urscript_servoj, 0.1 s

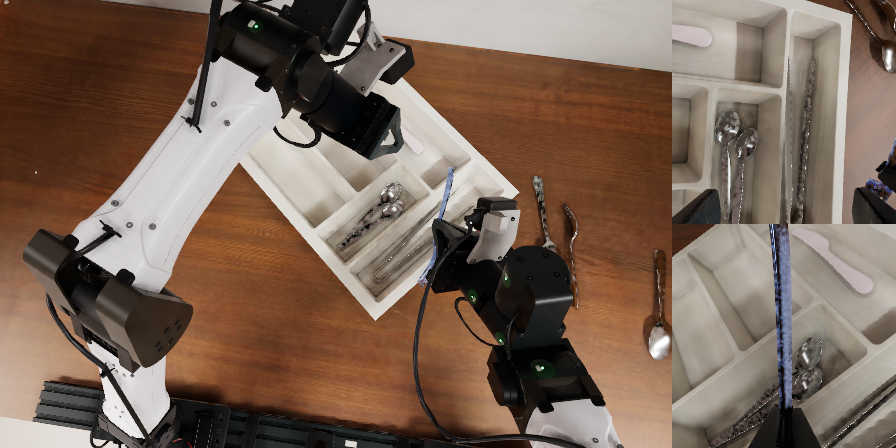R joints 15 67 29 7 -14 15, 330 -118 159, 74 44 -51, 30 -89 -34, 4. L joints -24 122 125 -70 29 2, 422 -15 229, 10 -58 -81, -54 -71 45, 54. Camera 152 6 747, 26 4 -96, 15 -99 0
servoj([0.2585, 1.1684, 0.5021, 0.1238, -0.2424, 0.2595]) # right
rq_move(245) # right
servoj([-0.4171, 2.1313, 2.1890, -1.2299, 0.5101, 0.0408]) # left
rq_move(108) # left

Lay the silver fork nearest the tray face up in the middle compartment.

servoj([0.4356, 1.2277, 0.4518, 0.3881, 0.0276, 0.5415]) # right
rq_move(255) # right
servoj([-0.4184, 2.0755, 2.1978, -1.2723, 0.5975, 0.2662]) # left
rq_move(107) # left
